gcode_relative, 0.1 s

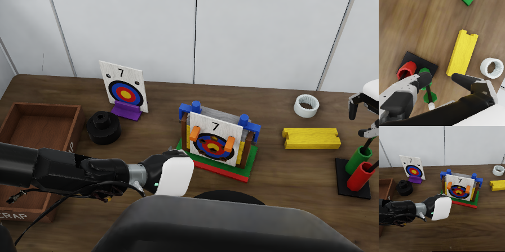R 501 -347 187, 8 23 -97, 93 33 15, 29, tips -5 117 183, -5 165 178, -14 122 115, -33 124 111, -52 128 109. L 424 97 91, 69 17 -70, -6 -95 -29, 9, tips 9 130 175, 7 157 173, 17 123 114, 36 124 110, 55 128 108. Camera -3 21 815, 61 2 -79, 4 -100 0

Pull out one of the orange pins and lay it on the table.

T1 G91 G1 X-4.2 Y20.6 Z-10.3 A-4.1 B-2.3 C3.6 S36.2
T2 G91 G1 X4.3 Y23.2 Z0.5 A-1.3 B0.7 C2.4 S0.0
